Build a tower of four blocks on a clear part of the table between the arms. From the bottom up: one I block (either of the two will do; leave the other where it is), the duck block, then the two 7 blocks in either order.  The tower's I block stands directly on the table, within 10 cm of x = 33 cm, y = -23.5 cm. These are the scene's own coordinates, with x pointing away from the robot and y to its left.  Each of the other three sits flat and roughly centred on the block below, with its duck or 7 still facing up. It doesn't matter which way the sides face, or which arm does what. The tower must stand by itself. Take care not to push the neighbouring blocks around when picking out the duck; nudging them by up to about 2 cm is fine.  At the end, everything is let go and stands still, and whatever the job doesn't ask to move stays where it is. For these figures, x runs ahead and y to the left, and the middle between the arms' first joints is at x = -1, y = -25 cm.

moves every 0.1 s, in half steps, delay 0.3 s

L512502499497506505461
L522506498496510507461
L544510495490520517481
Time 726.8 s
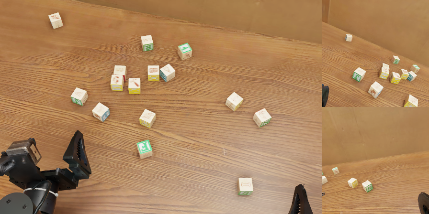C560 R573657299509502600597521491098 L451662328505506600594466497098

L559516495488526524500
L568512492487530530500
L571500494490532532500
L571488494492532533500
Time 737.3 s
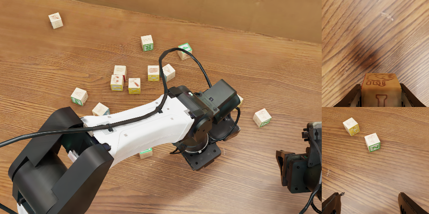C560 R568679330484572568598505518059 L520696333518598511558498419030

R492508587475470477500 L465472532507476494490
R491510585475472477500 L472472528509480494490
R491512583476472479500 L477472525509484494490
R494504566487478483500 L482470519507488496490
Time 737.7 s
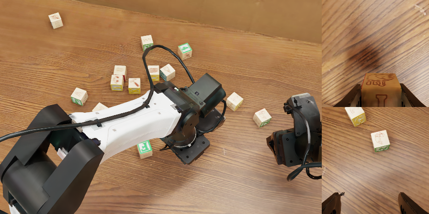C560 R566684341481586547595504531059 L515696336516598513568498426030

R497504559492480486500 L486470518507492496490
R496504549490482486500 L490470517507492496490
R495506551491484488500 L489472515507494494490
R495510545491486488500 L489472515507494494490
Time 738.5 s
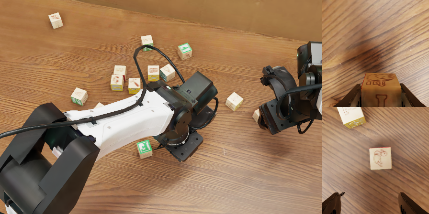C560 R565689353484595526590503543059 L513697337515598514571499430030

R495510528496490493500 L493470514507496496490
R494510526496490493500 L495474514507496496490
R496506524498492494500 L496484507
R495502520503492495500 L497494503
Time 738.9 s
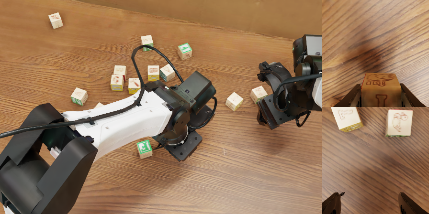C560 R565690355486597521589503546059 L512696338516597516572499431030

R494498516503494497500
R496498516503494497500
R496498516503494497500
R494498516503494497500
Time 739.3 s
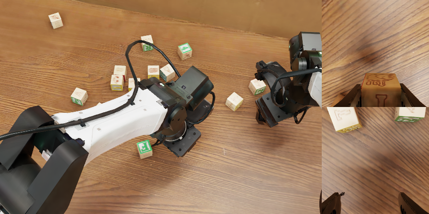C560 R565691356486597519588503547059 L512693339518597518573499432030

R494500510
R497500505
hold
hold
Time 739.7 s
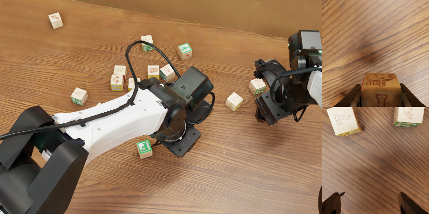C560 R564691358487597520587502549059 L512693339517597518573499432030

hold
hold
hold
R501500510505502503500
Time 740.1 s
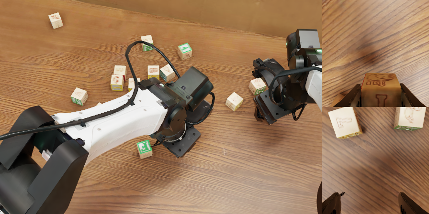C560 R564691358487597521587501549059 L512694339517597518573499432030

R501498520507504504500
R502496541515506509500
R504494555520508513500
R503492565525508518500
R502490564524510521500
R506492548517510518500
R508494539515510517500
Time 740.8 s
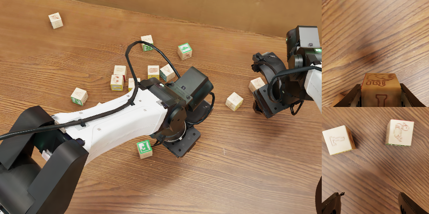C560 R563691366485594531587498549059 L512694339517597518573499432030

R508494537515510517500
R507494535512510515500
R508496529510510516500
R509496527510508514500
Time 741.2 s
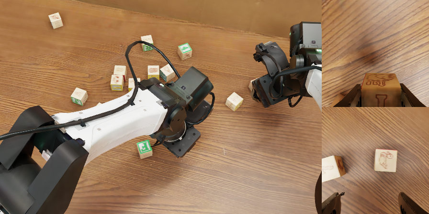C560 R563690374481589541588497547059 L512694339517597518573499432030

R510498522507508513500
R509502520507506513500
R510502522507506513500
R509502520507506511500
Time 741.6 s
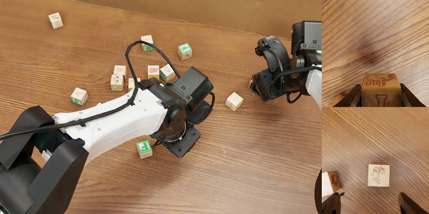C560 R563690378478586545589499545059 L512694339517597518573499432030

R510500514506506509500
R509496510504506509500
R507496504502506508500
R509496502500506508500
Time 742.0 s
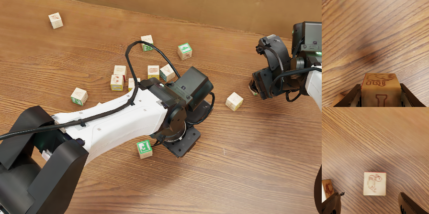C560 R564691381477584549590499544059 L512694339517597518573499432030

R509498502502506508500
R509496502502504508500
R508500498500504506500
R505502495
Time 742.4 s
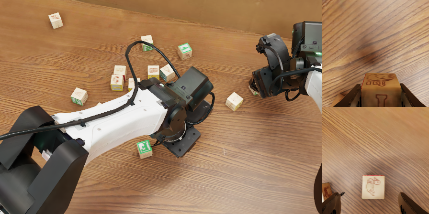C560 R564691382477583550590499543059 L512694339517597518573499432030

R501502496
R497502497
R499502496
R499504496
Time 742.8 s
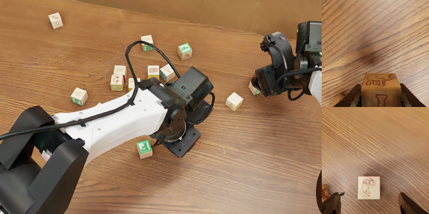C560 R565691382476583551591501542059 L512694339517597518573499432030

R499504496
R499504496
R499502496
R499502496
R499502496
R499504496
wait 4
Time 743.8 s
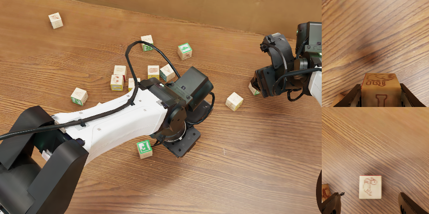C560 R565691382475583550591502542059 L512694339517597518573499432030

R495504503 L501506502
R489512505502498499500 L503514503
R486528510 L506526509
R487540514 L507536513
R486540510 L504538507
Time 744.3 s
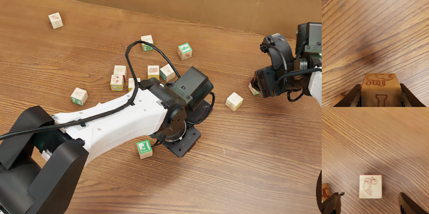C560 R565692382475583550591502542059 L512693340518597519573499432030

R486548504 L501542504495500503490
R488548501 L503536503
R488544503 L500538500495500503490
R488542501 L496542493493500506490
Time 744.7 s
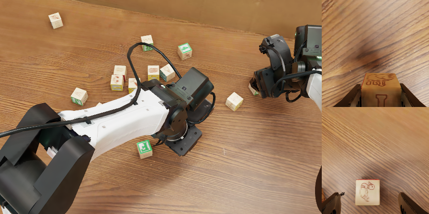C560 R565695383475582551591501542059 L513696341519596520573499432030

R488536501 L496538493493500506490
R488534503 L497534497493500506490
R487532507 L499532498495500503490
R488536509 L502534501495500503490
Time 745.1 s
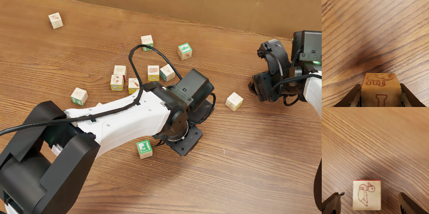C560 R565698383475582551591501542059 L514699342519596520573499432030

R488534509 L502530501
R488522511 L502528499495502503490
R488510511 L502522499
R488506511 L502518499
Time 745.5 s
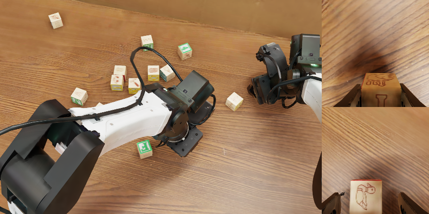C560 R565702383475583550591502542059 L514701342519596519573499432030

R487504514 L502518499
R488504511 L499518498
R490504511 L502514499
R495502512 L502506501
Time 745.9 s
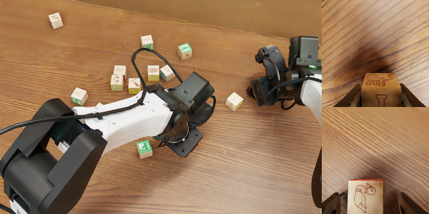C560 R564703383475583550591502542059 L514702342518596519573499432030

R497500511 L505500503
R497498511 L502500501
R497492511 L503500503
R498492509
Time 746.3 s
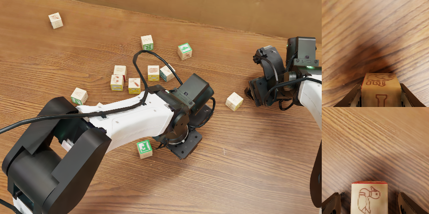C560 R563705383475583549591503542059 L513703342517597518574499432030

R502494506
R501496504
R500500500
hold
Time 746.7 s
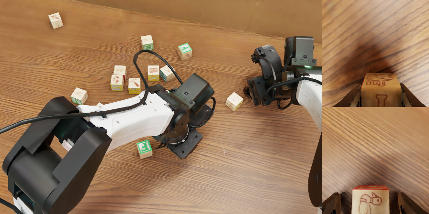C560 R563704384475583550591502542059 L514703343517597518573499432030

hold
hold
R501502498498498501460 L501500498500500500540
R501502498498498501460 L501500498500500500540
R501502498498498501480 L502498499500498500530
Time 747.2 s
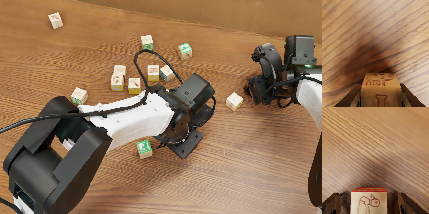C560 R563703384475583551591501542059 L514703343518597518573499432030

R501502498498498501489 L502496499500498500508
R501502498498498501489 L502494499
R499500498500498500489 L502494499
L502496499
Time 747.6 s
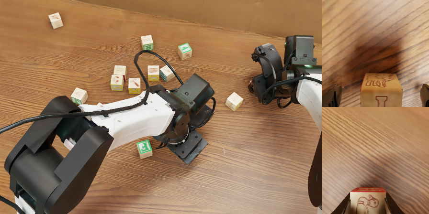C560 R563704385475583550591501542029 L514704342517597517573499432076

L500496500
L505482503
L508470508
R499488504 L507450511
R501472510 L502436508
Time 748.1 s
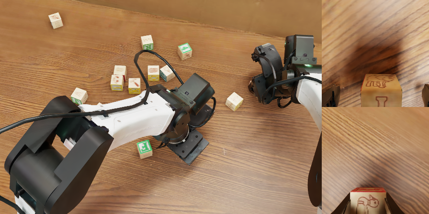C560 R563704385475583550591501542029 L514703343516597517573499432076

R499446511 L480434511
R496424509 L464428522507496494500
R479418491506496500490 L446430531509494494500
R465410476508492500490 L438436533509496494500
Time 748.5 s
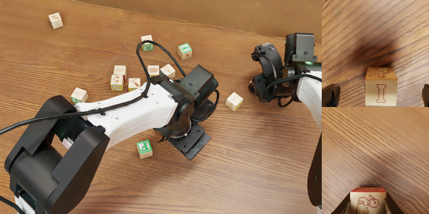C560 R563702384475584548590503543029 L513698343514598514574499432076

R449404462510488499490 L435450529507500494500
R435400451511484501490 L434462524505500497500
R431412444511484501490 L432470518
R434430439509484502490 L431478512501502498500
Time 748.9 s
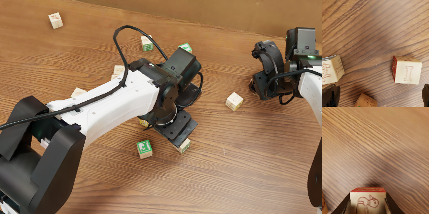C560 R560697381474585545590504544029 L504690349515597518578500437076

R436444436508484500490 L428484509499502498500
R436448436508484500490 L427490507500502500500
R436450436508484500490 L429494504500502500500
R436450436509484502490 L431496504500502500500
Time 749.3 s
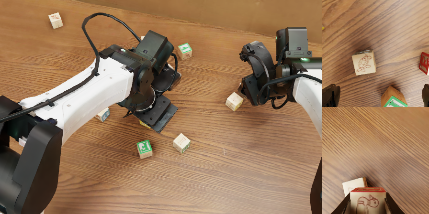C560 R549690370470585543585504553029 L491686355515597520580500441076

R438454436509484502490 L433496503500502500500
R437458434509486502490 L435496503499502498500
R437462434509486502490 L436500502499502498500
R437466432509486502490 L438502500
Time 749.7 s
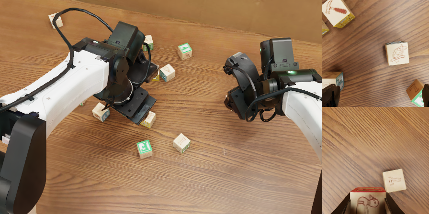C560 R540687361466585541581504559029 L481686358514597521582500443076

R441470433507486502490 L442506499500504500500
R446472436507488502490 L450510499500504500500
R461474454507492502490 L465510495
R469476461507494502490 L477512492
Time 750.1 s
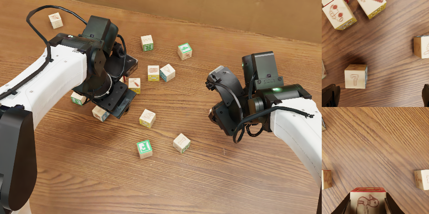C560 R530686351463585538575503566029 L471687362514597521584500446076

R472478464507496502490 L483514492499504498500
R474480463505496503490 L485516491
R475478467507498502490 L485516491
R483478474507500502490 L489518488
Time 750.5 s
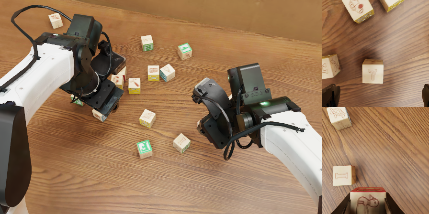C560 R524687345460584536571503571029 L466687363513597521584500446076

R486480477 L491520488
R489482482504502501490 L494520485
R491484482 L494522485
R491486482506502500490 L494522485
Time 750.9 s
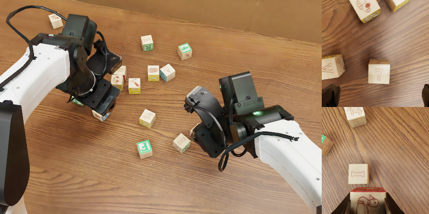C560 R521687341459584535569503573029 L464687363514596522584501446076

R493486481506502500490 L495522487
R496482485506502500490 L496520486
R499478490506504500490 L496520485
R500476494506504500490 L496520485494502500500
